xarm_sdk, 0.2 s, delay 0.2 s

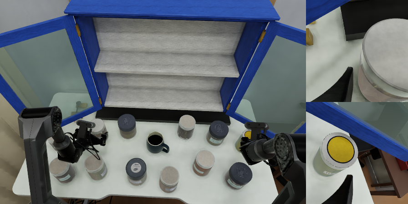R 319 -437 202, 49 -61 -62, -34 -79 51, 99. L 408 293 84, 80 -19 -57, -21 -98 2, 99. Camera -90 4 965, 62 2 -79, 4 -100 0
right.set_servo_cartesian([318.9, -436.8, 201.8, 140.5, -36.6, 3.0])
right.set_gripper_position(846)
left.set_servo_cartesian([408.1, 293.3, 84.4, 177.6, -54.9, -10.4])
left.set_gripper_position(846)

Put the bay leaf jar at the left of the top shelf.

right.set_servo_cartesian([330.0, -412.7, 185.2, 156.6, -51.0, -15.3])
left.set_servo_cartesian([428.8, 290.7, 67.4, 179.2, -56.0, -11.4])
left.set_gripper_position(754)
